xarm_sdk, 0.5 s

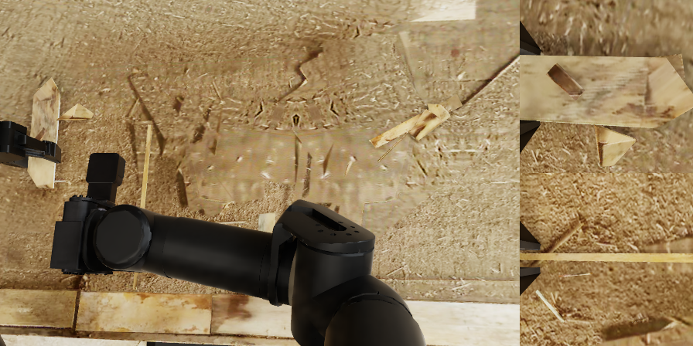R 208 133 17, 0 1 -100, 0 -100 -1, 17. L 370 328 20, 1 -18 -98, 9 -98 18, 61. Camera 137 -194 853, 23 14 -96, 3 -99 -13
right.set_servo_cartesian([208.2, 132.9, 16.7, -179.6, -0.3, -0.1])
right.set_gripper_position(136)
left.set_servo_cartesian([369.7, 328.3, 20.4, 169.5, 0.5, 4.9])
left.set_gripper_position(490)

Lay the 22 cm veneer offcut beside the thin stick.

right.set_servo_cartesian([208.2, 133.1, 16.9, -179.6, -0.2, -0.1])
right.set_gripper_position(141)
left.set_servo_cartesian([372.4, 356.6, 33.4, 156.1, -0.1, 5.9])
left.set_gripper_position(393)
